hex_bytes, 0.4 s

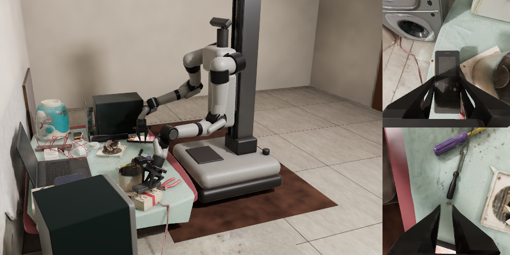R -287 821 2002, 7 90 -43, -98 -1 -20, 23. L -192 780 1413, -41 85 -33, -63 0 77, 50. Base. Camera 873, 0 34 94, 100 0 0

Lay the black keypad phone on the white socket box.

7C17E787E8327FF816BDC7FA802802800800800E52800800800
